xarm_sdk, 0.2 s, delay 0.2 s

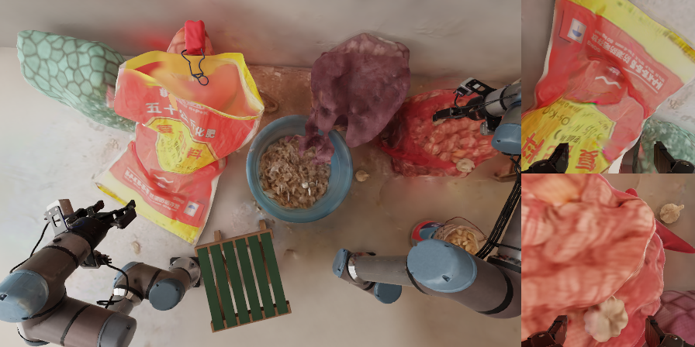R 653 -625 313, 8 1 -100, -5 100 1, 80. L 374 486 438, 48 -1 -88, 2 100 0, 87. Camera 420 72 1095, 5 -2 -100, -2 -100 1
right.set_servo_cartesian([653.1, -624.7, 313.4, 179.7, 4.9, -177.1])
right.set_gripper_position(780)
left.set_servo_cartesian([373.6, 486.3, 438.4, -179.9, 28.8, 178.8])
left.set_gripper_position(846)

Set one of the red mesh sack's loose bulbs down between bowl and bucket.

right.set_servo_cartesian([653.8, -624.8, 302.2, 179.7, 4.9, -177.1])
right.set_gripper_position(776)
